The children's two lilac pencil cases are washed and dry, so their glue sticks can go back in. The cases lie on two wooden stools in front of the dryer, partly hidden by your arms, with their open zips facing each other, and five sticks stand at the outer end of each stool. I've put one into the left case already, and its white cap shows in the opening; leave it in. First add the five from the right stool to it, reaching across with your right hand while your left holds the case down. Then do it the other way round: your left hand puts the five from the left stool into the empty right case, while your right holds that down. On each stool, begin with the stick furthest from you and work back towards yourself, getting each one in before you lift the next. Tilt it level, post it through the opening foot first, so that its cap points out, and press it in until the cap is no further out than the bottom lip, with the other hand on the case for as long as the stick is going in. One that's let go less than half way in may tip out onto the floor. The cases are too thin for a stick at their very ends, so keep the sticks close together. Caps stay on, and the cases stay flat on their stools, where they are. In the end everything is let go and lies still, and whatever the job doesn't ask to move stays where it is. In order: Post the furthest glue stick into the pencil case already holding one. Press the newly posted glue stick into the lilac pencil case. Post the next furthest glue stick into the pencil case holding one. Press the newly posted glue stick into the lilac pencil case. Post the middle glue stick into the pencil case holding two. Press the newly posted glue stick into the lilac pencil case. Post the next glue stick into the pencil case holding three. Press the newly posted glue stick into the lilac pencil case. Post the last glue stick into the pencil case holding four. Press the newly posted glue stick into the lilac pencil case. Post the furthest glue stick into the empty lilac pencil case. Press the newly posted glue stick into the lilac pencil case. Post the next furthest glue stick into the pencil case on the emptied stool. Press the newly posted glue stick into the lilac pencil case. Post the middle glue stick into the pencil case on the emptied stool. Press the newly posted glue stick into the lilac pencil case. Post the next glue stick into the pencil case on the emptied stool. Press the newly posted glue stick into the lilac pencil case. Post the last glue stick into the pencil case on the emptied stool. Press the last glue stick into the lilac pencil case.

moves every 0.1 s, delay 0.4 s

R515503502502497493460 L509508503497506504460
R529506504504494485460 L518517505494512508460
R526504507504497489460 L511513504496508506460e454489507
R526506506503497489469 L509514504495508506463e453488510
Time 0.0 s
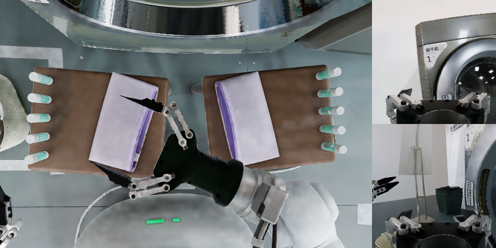C595 R476603248409499542542505590097e579639140 L436586237511469595599513493097e428613074

R530509503504494485481e545472521 L518521504493514508475
R525505506504497488491e537476516 L510515503496509506487
R525509504503497488500 L508516504496508506500
R529511502503494485500 L513521504493512508500
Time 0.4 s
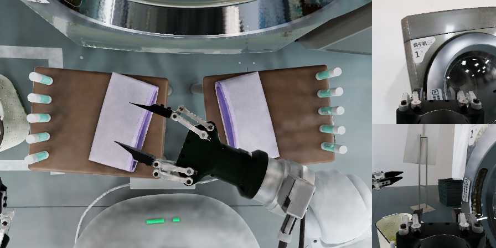C595 R484604249408510537536495593051e589635146 L442591238524476594596520481050e417611077

R524506506503497489500 L507514504495508506500
R525507505503497488500e527473511 L507515504496508506500
R530510502504494484500e531466513 L513522504494512508500
R525507505503497489500 L506515504496508506500
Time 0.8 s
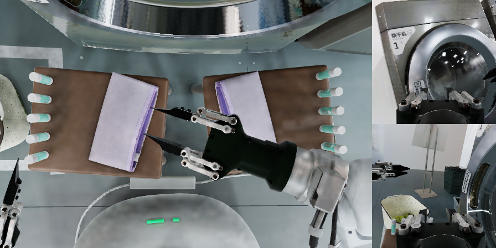C595 R494607250408525531528484595038e601626153 L448598239541487590589526463031e404608081

R524509504502497489500 L506515504496508506500
R530512502503494484500 L511523504493513508500
R524506505503497489500 L506516504496508506500
R523509504503497489500 L505517504496508506500
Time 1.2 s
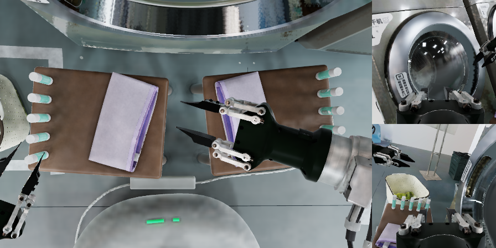C595 R504609252412539528518474595038e612615159 L452605241554498584580531449031e393606089

R529513502504494485500 L512523503493513508500
R523506504503496490500e515474505 L506516504496508506500
R524508504502496489500e515473504 L505517503496508506500
R532514503503495484500 L510524502493512508500
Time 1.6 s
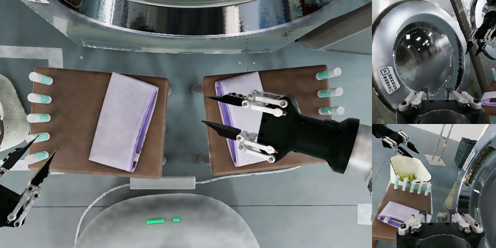C595 R513612253418552525508467594038e618607162 L456612242565509575569533436031e384604097

R523509503502497489500 L505515505496508506500
R522509502502496489500 L505517504495508505500
R530512503504494485500e511474503 L510525502493513508500
R522507503503497490500e512474500 L504517504496508506500
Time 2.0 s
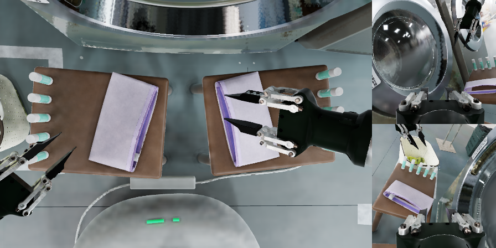C595 R524615255427564522494462592038e622598165 L460620242574521563555534424031e376601108

R525511502502497489500 L504518504495508506500
R531514502503494485500 L509525502493512508500
R522508503503497490500 L504516505496508506500
R521508502503497490500e507481500 L504518503495508506500
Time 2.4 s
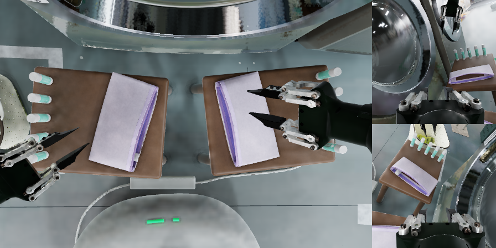C595 R532618256436574521482459589038e625591167 L463627243580532551541532415031e369597121

R530512503504494484500e507477501 L508525502493512508500
R523510501502496489500 L505516505496508505500
R521511500501496490500 L505517505496508505500
R530514503503495485500 L507525502494512508500
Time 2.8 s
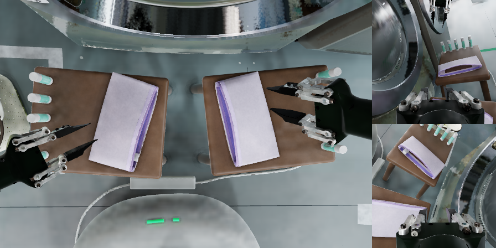C595 R542622258447582522471458586038e627586167 L466634244583541538528529408031e367597133

R521508503503497490500e504484499 L505515505496507505500
R520509501503496490500e505482498 L505516505495507505500
R531515501503494484500 L506524502493512508500
R520512499501496489500 L506516504496508505500
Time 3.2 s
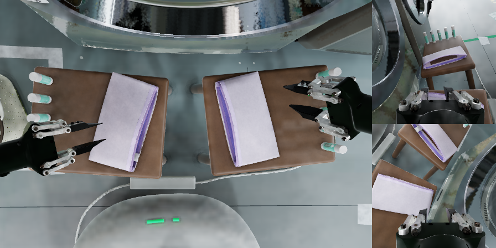C595 R553626259463590524456461581038e629579167 L469644244582553519508522403031e370601147

R518510501502496490500 L504517505495508505500
R528513504504494485500e503489498 L505525502493512508500e516495542
R518510501502496490500e503488498 L507516504496508505500e507489531
R519513500502496489500 L502519502495508506500
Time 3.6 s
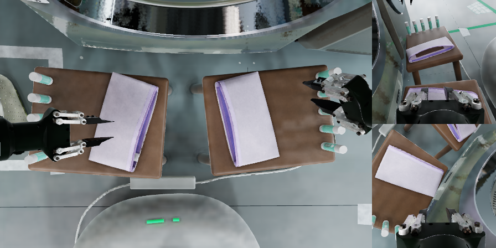C595 R563631261478594527445465576038e631575167 L472651245579561503492515401031e376606161

R528516503504494485500 L502526501493512508500
R518511500502496490500 L505517503496508505500
R518513500502496490500 L501505504e497485514
R526517505504494485500 L497501502e489479508
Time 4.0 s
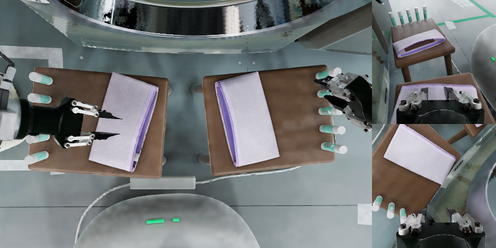C595 R571634263492595531435471570038e631572167 L474659245573567488478506403031e380605173

R517514500501496490500e502493499 L496502501
R513513500501496492500e501493500 L498502499
R518514503503496489500
R517518500502496489500 Le493484506
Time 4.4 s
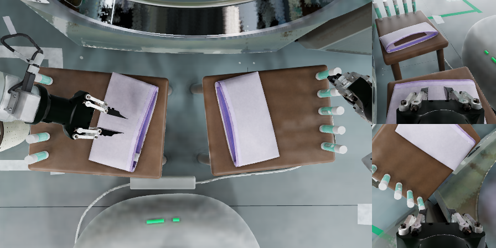C595 R581639266507593537426480564038e632572166 L475663246568570478469500405031e384603182

R508510500500497494500 Le492481508
R505509500500498496500 L496501501
R507508503502498495500
R507510501501498495500
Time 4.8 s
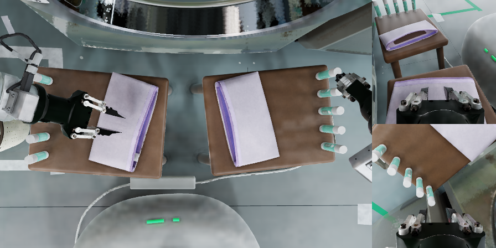C595 R588644267518589541420489559038e632571166 L475664246568570478469500405031e383600183

R505508501500498496500 Le495485506
R503507502500498496500e499496504 Le495483507
R504507502501498496500e500496504 L497501501
R505507501501499496500
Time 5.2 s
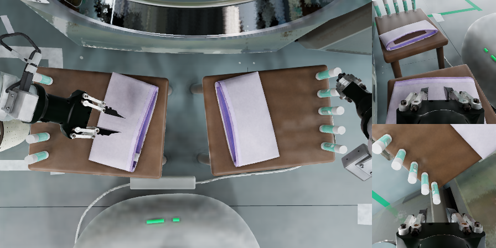C595 R592648268524587544417494556038e632571166 L475664246567571478469500405031e381597184

R505507500500499497500
R502505500
R501503500 Le497488505
Le497489504
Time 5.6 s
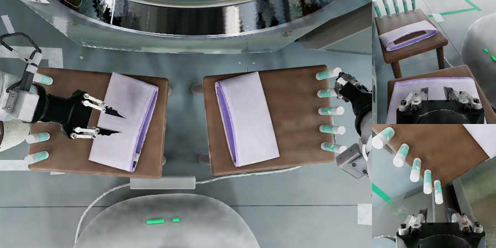C595 R593650269528584546416498554038e631571167 L475664246567571478469500405031e380593186

hold
hold
hold
hold
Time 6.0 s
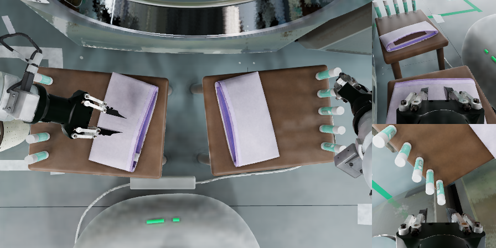C595 R594651269529584546415500553038e631571167 L475664246568570478469500405031e380592186

hold
hold
hold
hold
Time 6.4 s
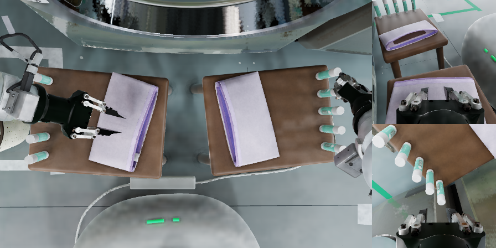C595 R594651269529584546415500553037e631571167 L475664246567571478469500405031e380591187

hold
R495507502 L494509495
R492513504 L490516491500498500500
R492512503 L491516491
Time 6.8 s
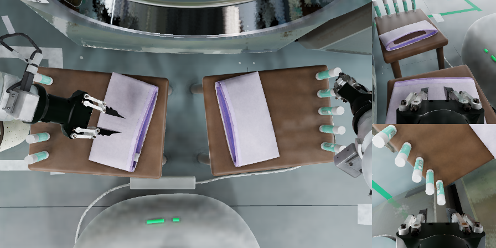C595 R594651269529584546415500553037e631571168 L475664246567571478469500405031e379591186

R497511504 L497512494
R501512506 L501510498
R501513505 L501511498e502498504
R501507503 L501508498e501496504
R501505503 L500504499
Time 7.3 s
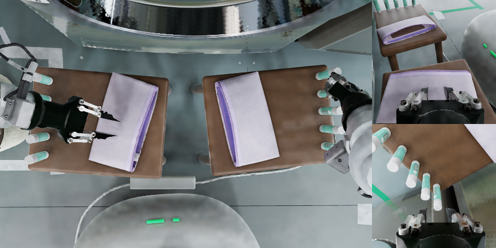C595 R592655271529584546415500553037e630573170 L471669244568571480471500404031e378591184

R502505504 L499503499
R502506503 L499503499
R502506503 L499503499
R503506503 L499503499
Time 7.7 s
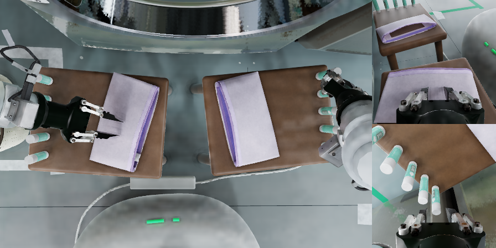C595 R592659272529584546415500553037e629575171 L472671244568570480471501404031e378590185

R502506503 L499503499
R501503502 L499502499e499495503
L500502499e499495503
L499502499
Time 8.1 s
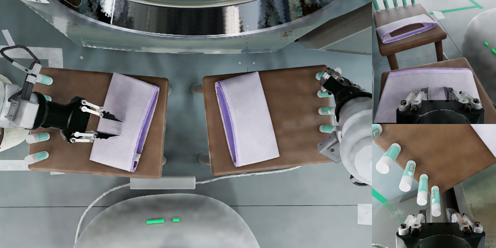C595 R593662274529584546415500553037e628575172 L472671244568570480471501404031e378590185

L499502499
L499502498
L499502498
L499502499
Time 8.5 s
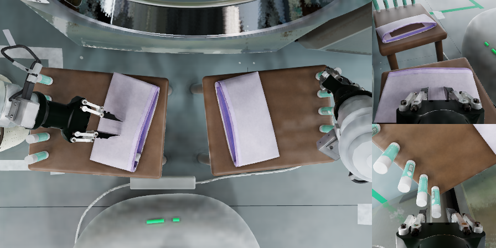C595 R593663274529584546415500553037e628576172 L472671244568570480471501404031e378589186

L499502499
L499502499
L499502499
L499502498
L499502498
L499502499
R500500500500500500463 L500501499
R500500500500500500463 L500500500
R496486498499503504475
R492472495498505508484
R493470499499504506484
R489474493498506508484
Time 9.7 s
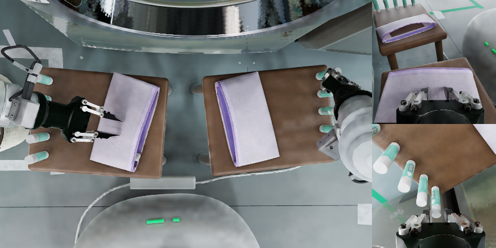C595 R593663274529584546415500553022e628575172 L472671244568570480471501404031e378589186

R480477486496508513490
R486481492498506509490 Le500494503
R485486491498506509490 Le500493504
R476489482496508512490
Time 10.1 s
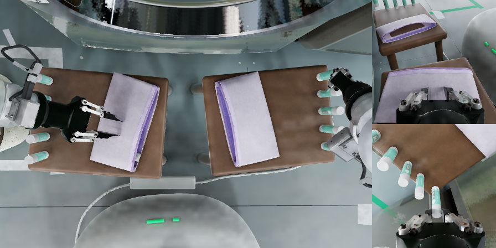C595 R590655272524588541419495558018e629573172 L472671244568570480471501404031e378589186

R483489488498506509490e503490498
R482492488498506509490e503489497
R477497480495508512490
R482498484496505508490
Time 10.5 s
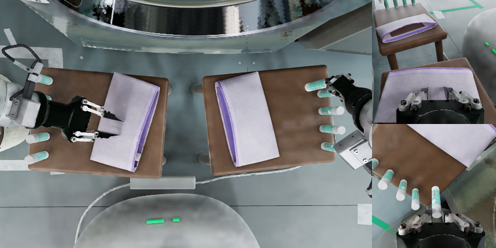C595 R583650267514593535426487566018e630572171 L472671244568571479471500404031e378588187

R482497487497505508490
R474499481496508513490
R481499486498506509490
R482501487497506509490
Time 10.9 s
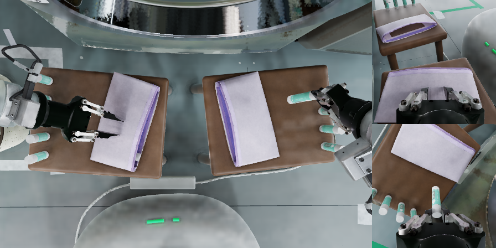C595 R573647260502596528437479575018e631569170 L472671244568570480471500404031e378588187

R473502482496508513490e503496493
R482502486497506509490e503495494 Le500494503
R483505485497505508490 Le500494503
R475506482496508512490
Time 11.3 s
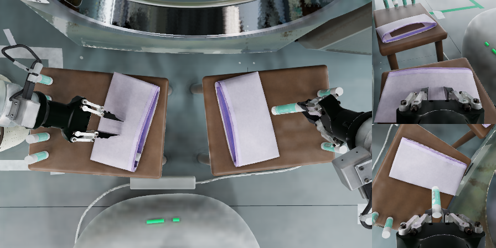C595 R565647254490597523448475582018e631569168 L472671244568570480471500404031e378587187

R481505485496506509490
R482504487497506509490
R474506484496508512490
R482506485497505508490
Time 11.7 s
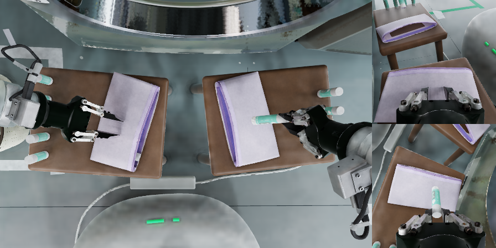C595 R557647249479596520458472587018e632568166 L472671244568571480471500404031e377586187

R481506487497505509490
R474508485496508513490
R482508487496506509490
R482508488496506509490
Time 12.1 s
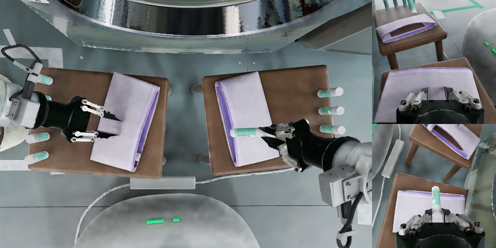C595 R546651241465592517474473593018e633570162 L472671244568571480471500404031e377586187

R474509487496508512490
R481509487497506508490
R481510488497506509490
R474513486495508513490 Le500495503
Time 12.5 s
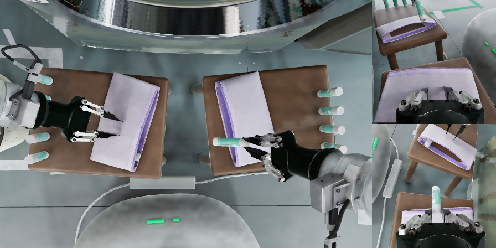C595 R537654236453587516486475596018e634571159 L472671244568571480471500404031e377586187

R481512487496505509490 Le500494503
R480512489496505509490
R472514490496508512490
R479514490496505509490
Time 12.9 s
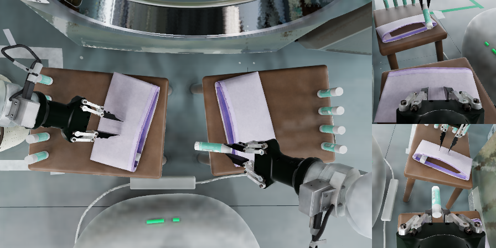C595 R528657232442579517501479598018e634573157 L472671244568571480471500404031e377586187

R481513492496505509490
R480513497497507510490
R480516493496505509490
R488510496497503505490
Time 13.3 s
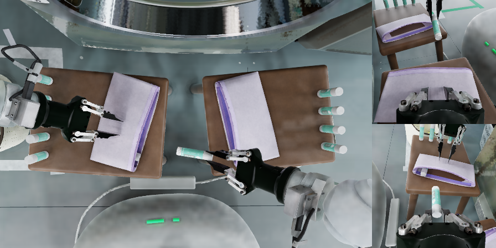C595 R519662228432571519512486598018e633577157 L472671244568571480471500404031e377585188

R491508499498503504490
R490508500498503505490
R490509499498502505490e495514499
R492507500499502504490e496512498
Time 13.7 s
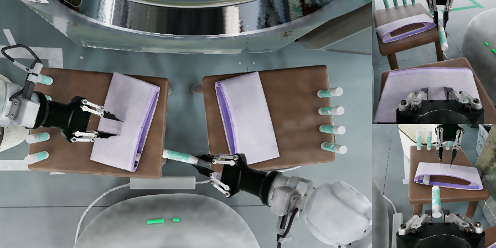C595 R511667226426563521521492597018e632582157 L472671244568571480471500404031e377585188

R493504502499502504490
R494503502499502504490
R495504502499502503490
R494505501499502503490
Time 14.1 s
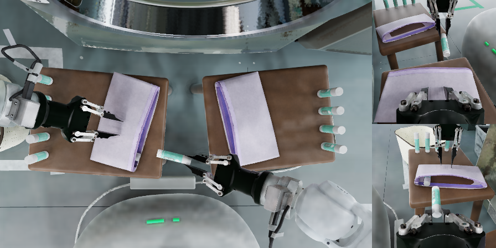C595 R508671225423559522525497597018e630586157 L472671244568571480471500404031e377584188

R495503501499502503490
R497502500
hold
hold
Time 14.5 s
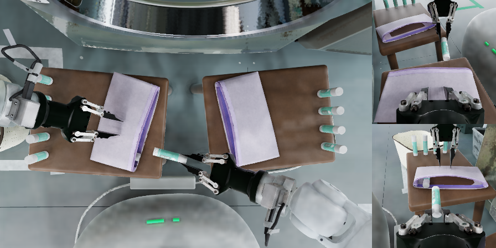C595 R506672226421557523528499596018e629589157 L472671244568571480471500404031e377584188

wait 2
R486503505
R474505509
R468504509
R481502505
R485501503
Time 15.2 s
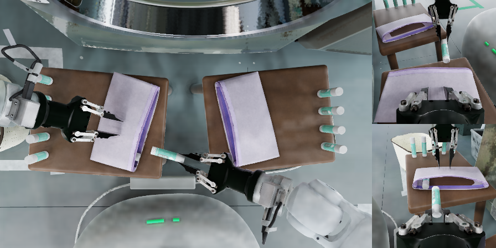C595 R504673226420555524529500596018e628590158 L472671244568571480471500404031e377584188

R485502503
R482501502
R486501502
R490501502
